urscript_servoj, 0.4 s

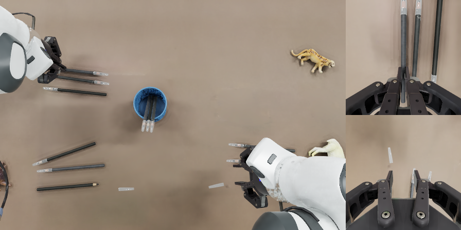R joints -7 -18 33 -146 35 133 -90, 382 -159 114, -2 29 -96, 100 6 0, 40. L joints -13 33 4 -92 -14 123 99, 679 325 27, -3 -15 -99, -99 11 2, 7. Camera 437 13 883, 12 -1 -99, -1 -100 1
servoj([-0.1276, -0.3077, 0.5768, -2.5489, 0.6064, 2.3178, -1.5670]) # right
rq_move(139) # right
servoj([-0.2187, 0.5704, 0.0759, -1.6137, -0.2387, 2.1530, 1.7299]) # left
rq_move(234) # left

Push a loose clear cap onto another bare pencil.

rq_move(138) # right
servoj([-0.1896, 0.5901, 0.0502, -1.6029, -0.2772, 2.1621, 1.7839]) # left
rq_move(255) # left
